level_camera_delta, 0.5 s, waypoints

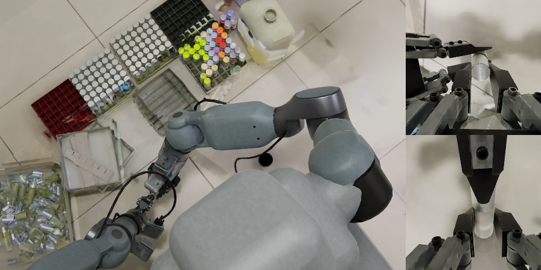R -138 1623 81, -31 81 -50, -84 0 54, 20. L -146 1583 67, 24 88 42, -50 48 -72, 18. Camera 1659, 0 99 16, 100 0 0

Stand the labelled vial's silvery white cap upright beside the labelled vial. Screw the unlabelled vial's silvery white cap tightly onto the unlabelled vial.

R500500501500500500494 L500500501527592543487
